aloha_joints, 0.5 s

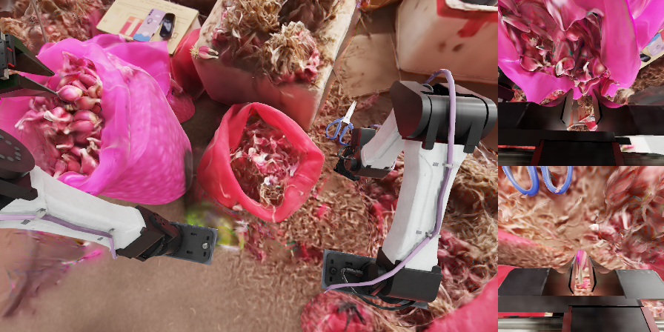R joints 2 153 50 34 8 23, 309 -230 57, 35 -13 -93, -38 -93 -1, 24. L joints 48 105 112 -89 1 -66, 255 464 533, 10 9 -99, 91 40 13, 40. Camera 59 4 871, 26 13 -96, 17 -98 -8
[0.841, 1.840, 1.949, -1.549, 0.018, -1.144, 0.46, 0.038, 2.678, 0.866, 0.597, 0.147, 0.397, 0.27]

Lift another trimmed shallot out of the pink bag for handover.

[0.840, 1.835, 1.924, -1.519, 0.020, -1.147, 0.46, 0.040, 2.689, 0.868, 0.593, 0.149, 0.397, 0.00]
